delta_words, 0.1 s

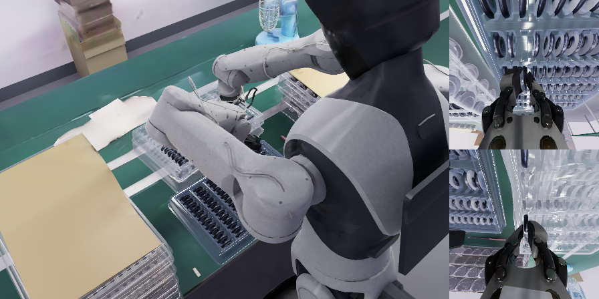R 15 959 982, 0 100 0, -69 0 73, 8. L 17 1014 799, 0 100 0, 63 0 -78, 8. Camera 1061, 0 74 67, 100 0 0

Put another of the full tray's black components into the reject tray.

R right 1 down 4 open 13 L right 1 down 2 tipaway 0 open 13
